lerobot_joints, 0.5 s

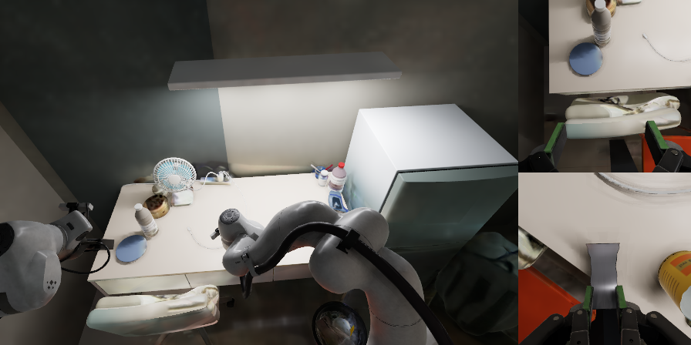R joints 30 28 14 -118 -13 145 13, 433 25 788, 2 -1 -100, 67 -74 2, 29. L joints 4 -63 6 -161 2 127 11, 350 436 1124, 47 0 -88, -2 -100 -1, 91. Camera -113 -42 1866, 70 -4 -71, -7 -100 -2
{"right_j1.pos": 30.2, "right_j2.pos": 28.1, "right_j3.pos": 13.5, "right_j4.pos": -117.6, "right_j5.pos": -12.9, "right_j6.pos": 144.9, "right_j7.pos": 12.7, "right_grip.pos": 32, "left_j1.pos": 4.0, "left_j2.pos": -62.7, "left_j3.pos": 6.2, "left_j4.pos": -161.5, "left_j5.pos": 1.8, "left_j6.pos": 127.1, "left_j7.pos": 11.1, "left_grip.pos": 100}

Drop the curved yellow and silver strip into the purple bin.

{"right_j1.pos": 27.4, "right_j2.pos": 20.1, "right_j3.pos": 16.1, "right_j4.pos": -116.4, "right_j5.pos": -7.6, "right_j6.pos": 135.5, "right_j7.pos": 7.7, "right_grip.pos": 11, "left_j1.pos": 4.0, "left_j2.pos": -62.7, "left_j3.pos": 6.2, "left_j4.pos": -161.5, "left_j5.pos": 1.8, "left_j6.pos": 127.1, "left_j7.pos": 11.1, "left_grip.pos": 100}
